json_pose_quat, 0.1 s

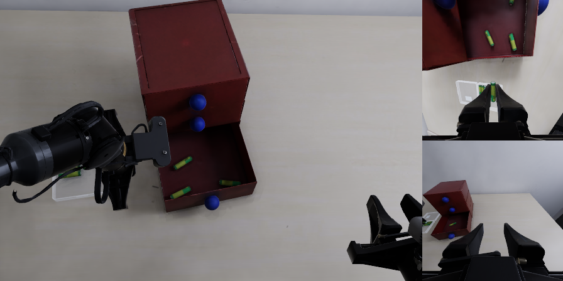R 175 -286 244, 91 8 -41, 8 -100 -2, 41. L 275 111 97, 23 -1 -97, -95 -20 -23, 9. Camera 14 -19 722, 46 -3 -89, 3 -100 5
{"right": {"position": [0.175, -0.286, 0.244], "rotation": [0.029, -0.839, -0.028, -0.542], "gripper": 0.041}, "left": {"position": [0.275, 0.111, 0.097], "rotation": [0.071, -0.770, 0.627, -0.093], "gripper": 0.009}}

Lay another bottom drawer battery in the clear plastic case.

{"right": {"rotation": [0.029, -0.840, -0.027, -0.542], "gripper": 0.042}, "left": {"position": [0.295, 0.162, 0.070], "rotation": [0.078, -0.765, 0.630, -0.109], "gripper": 0.000}}
